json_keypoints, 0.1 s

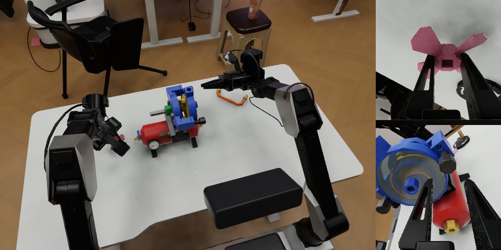R 509 -115 175, 6 100 -1, 80 -5 -60, 34. L 471 243 46, 30 -14 -94, -52 81 -28, 26. Camera -51 109 805, 55 -16 -82, -27 -96 0
{"right": {"points": [502.0, -235.1, 176.5, 487.7, -113.9, 191.6, 530.7, -116.8, 159.3]}, "left": {"points": [435.2, 259.7, 159.4, 459.0, 261.3, 39.6, 482.7, 224.5, 52.6]}}

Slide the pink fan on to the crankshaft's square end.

{"right": {"points": [486.7, -260.8, 192.1, 484.0, -138.6, 205.7, 523.8, -145.6, 170.5]}, "left": {"points": [445.3, 258.9, 156.7, 486.2, 234.6, 46.1, 496.5, 219.9, 54.9]}}
